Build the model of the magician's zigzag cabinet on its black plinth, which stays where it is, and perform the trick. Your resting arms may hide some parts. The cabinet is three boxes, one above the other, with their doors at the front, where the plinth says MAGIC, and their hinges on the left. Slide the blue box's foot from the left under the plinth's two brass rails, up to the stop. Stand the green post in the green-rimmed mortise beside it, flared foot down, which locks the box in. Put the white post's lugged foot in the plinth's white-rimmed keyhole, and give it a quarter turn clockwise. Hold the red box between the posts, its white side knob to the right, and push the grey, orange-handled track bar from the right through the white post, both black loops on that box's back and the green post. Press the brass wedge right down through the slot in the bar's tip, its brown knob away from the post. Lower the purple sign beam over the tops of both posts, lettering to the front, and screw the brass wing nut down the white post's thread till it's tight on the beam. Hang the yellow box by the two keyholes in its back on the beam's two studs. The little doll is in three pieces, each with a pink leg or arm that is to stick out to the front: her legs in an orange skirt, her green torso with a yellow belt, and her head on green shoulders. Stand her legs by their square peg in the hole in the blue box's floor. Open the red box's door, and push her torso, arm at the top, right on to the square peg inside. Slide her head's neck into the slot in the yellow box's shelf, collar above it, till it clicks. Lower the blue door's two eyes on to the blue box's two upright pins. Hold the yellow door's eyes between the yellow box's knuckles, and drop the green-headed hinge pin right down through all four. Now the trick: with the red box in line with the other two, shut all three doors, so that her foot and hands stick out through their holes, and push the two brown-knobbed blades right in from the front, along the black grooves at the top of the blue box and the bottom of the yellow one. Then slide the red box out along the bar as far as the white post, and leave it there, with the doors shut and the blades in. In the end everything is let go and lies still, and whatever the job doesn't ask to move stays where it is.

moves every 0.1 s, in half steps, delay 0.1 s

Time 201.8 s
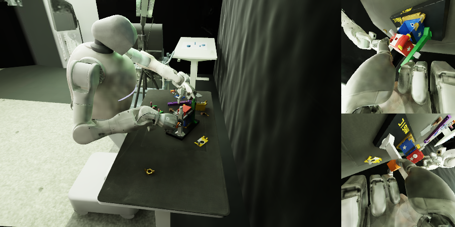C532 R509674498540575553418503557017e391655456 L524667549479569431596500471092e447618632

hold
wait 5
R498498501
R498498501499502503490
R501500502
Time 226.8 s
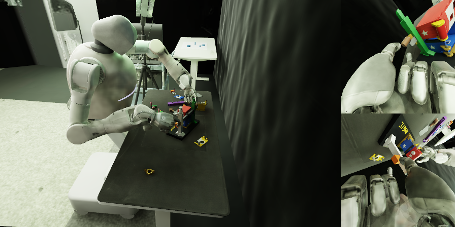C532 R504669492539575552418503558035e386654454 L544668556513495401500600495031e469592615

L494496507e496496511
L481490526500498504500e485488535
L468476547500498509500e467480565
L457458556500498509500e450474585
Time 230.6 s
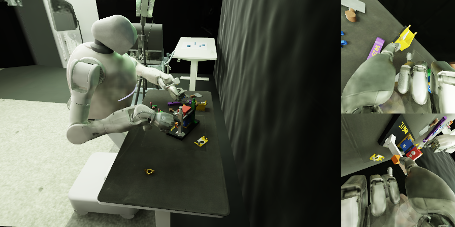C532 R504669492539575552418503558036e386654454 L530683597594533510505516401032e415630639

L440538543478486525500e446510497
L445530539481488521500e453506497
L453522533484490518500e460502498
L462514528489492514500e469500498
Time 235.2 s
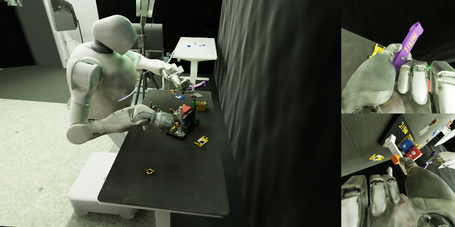C532 R504669492539575552418503558036e386654454 L541648577598504480480526405024e428620642

L507428442520528465490e539460505
L502450460513522475490e528468503
L499472478510512487490e514482503
L499488494505504496490e504494500
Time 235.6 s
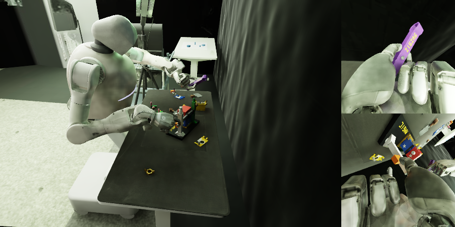C532 R504669492539575552418503558036e386654454 L543634565591486462471543414024e435613643

hold
hold
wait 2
L500502496501502497490e504500498
L501500478505506491490e513498494
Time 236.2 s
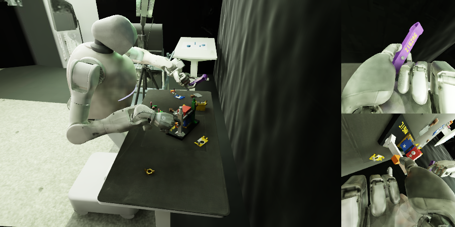C532 R504669492539575552418503558036e386654454 L543633565591486460470544416024e436612643

L500494456511510484490e525496487
L498490435516518478490e534492483
L493490420519526470490e545484478
L489490409524530465490e550476474
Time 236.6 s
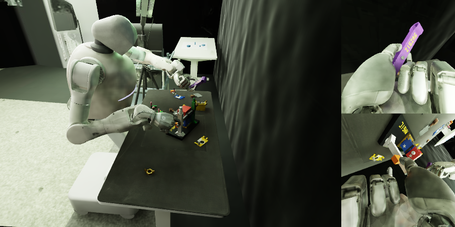C532 R504669492539575552418503558036e386654454 L543632554583478449468557424024e442610640

L480492404529536461490e554470470
L468496403532542458490e554462470
L463502411535544456490e552454469
L461512425538544457490e549448468
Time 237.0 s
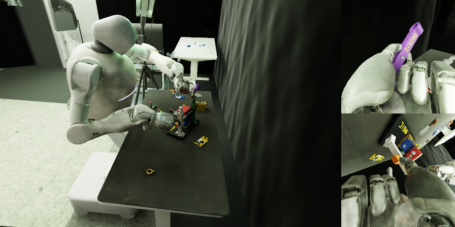C532 R504669492539575552418503558036e386654454 L537631533556472422471582450024e453603634

L460522443539544459490e543446468
L463526461539542463490e536446471
L471528480537536469490e528448475
L480526494532530473490e521454478
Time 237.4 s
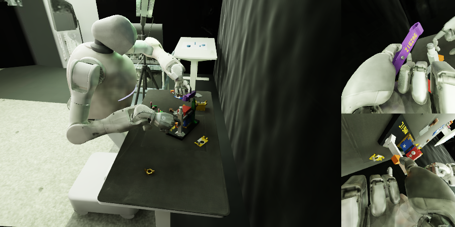C532 R504669492539575552418503558036e386654454 L529636521521488403487598485024e462592628

L489520500526522480490e514466483
L495512502515514489490e507480490
L498502501505506496490e503492497
hold
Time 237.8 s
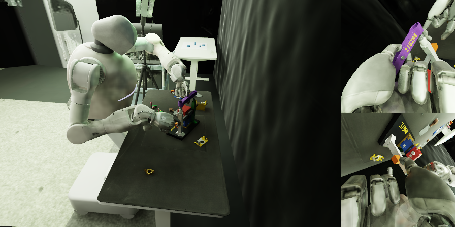C532 R504669492539575552418503558036e386654454 L526640521506502400498600502024e464586625

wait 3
L500502500
L500506500498500501490
L500508500
L500506500
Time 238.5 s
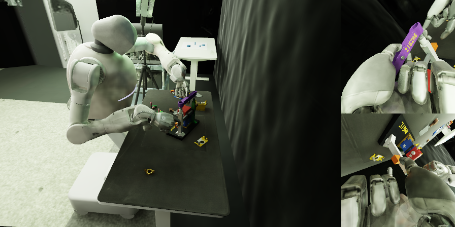C532 R504669492539575552418503558036e386654454 L526641521506502400498600502024e464586625

L500506500e505484491
L500504500e507480490
L502502499
L502506499
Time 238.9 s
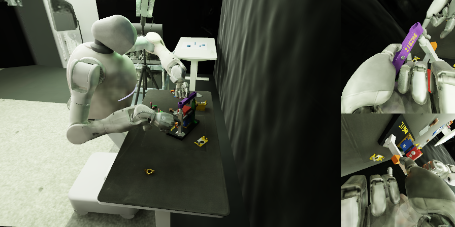C532 R504669492539575552418503558036e386654454 L526642521505502400498600502024e465584623

L499506498
L499506498
L500506500
L500506500e505486491
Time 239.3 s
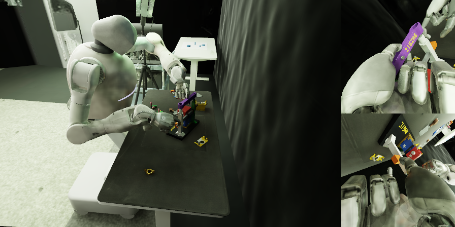C532 R504669492539575552418503558036e386654454 L526643520506502400498600501024e466584623

L500506500e506484489
L502506499
L500506500
L500506500
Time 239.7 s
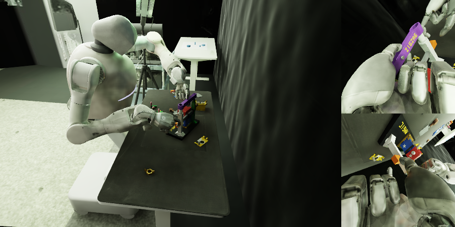C532 R504669492539575552418503558036e386654454 L526645521506502400498600502024e466583621

hold
L500504500
L500506500
L500506500e505490491
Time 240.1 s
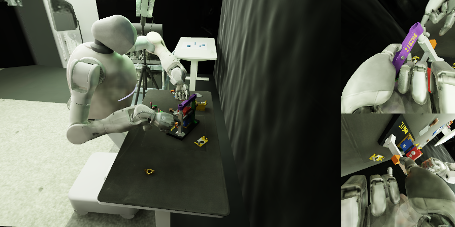C532 R504669492539575552418503558036e386654454 L526646521506502400498600501024e467583621

L500506500e506488489
L501504497
L499506498
L500506500
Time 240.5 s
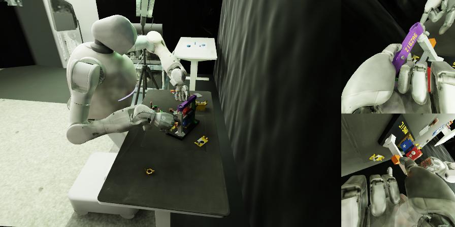C532 R504669492539575552418503558036e386654454 L526647521505502400498600502024e467582620

L500506500
L500508500
L500508500
hold
